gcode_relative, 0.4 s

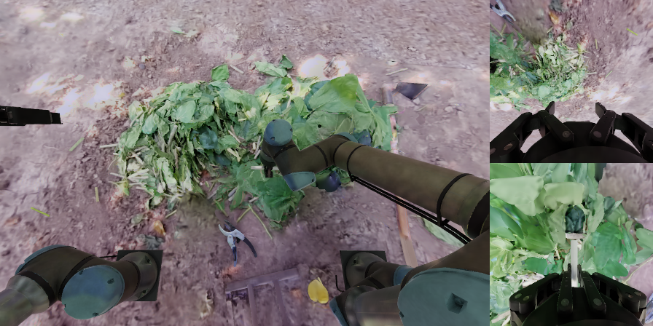R 399 -66 268, 1 0 -100, -100 0 -1, 14. L 374 475 675, 49 1 -87, 0 100 1, 88. Camera 141 23 1041, 34 0 -94, 0 -100 0

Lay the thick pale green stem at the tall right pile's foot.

T1 G91 G1 X0.2 Y-0.2 Z-3.7 A0.0 B0.0 C0.0 S36.5
